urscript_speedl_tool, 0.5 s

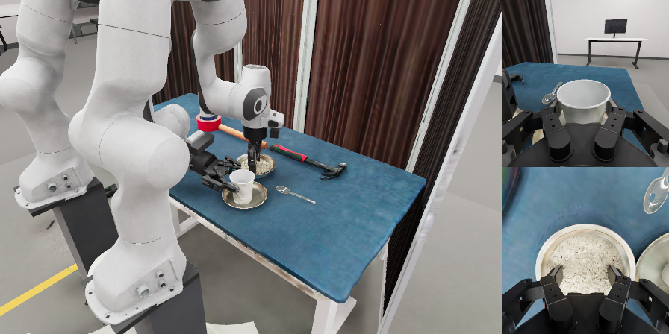R 13 611 935, 0 100 0, -18 -1 -98, 66. L -31 575 785, 87 23 -44, -45 0 -89, 63. Camera 640, 0 55 83, 100 0 0

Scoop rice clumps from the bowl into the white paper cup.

speedl(in_tool([0.001, 0.001, -0.007, 0.00, -0.01, 0.00]), a=5) # right
rq_move(202) # right
speedl(in_tool([0.000, 0.000, 0.000, 0.00, 0.00, 0.00]), a=5) # left
rq_move(185) # left
